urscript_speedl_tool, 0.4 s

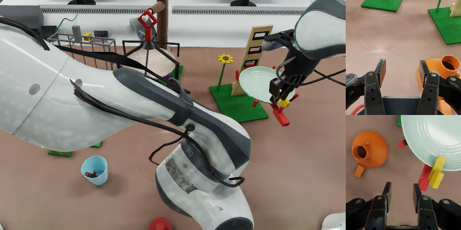R 332 464 469, -2 100 1, 86 1 51, 30. L 92 567 378, -4 53 84, 100 0 5, 50. Camera 728, 2 76 65, 100 -3 0

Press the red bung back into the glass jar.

speedl(in_tool([-0.008, -0.070, -0.005, 0.03, 0.01, -0.35]), a=5) # right
rq_move(163) # right
speedl(in_tool([0.082, -0.084, 0.002, 0.00, 0.00, 0.00]), a=5) # left
rq_move(106) # left
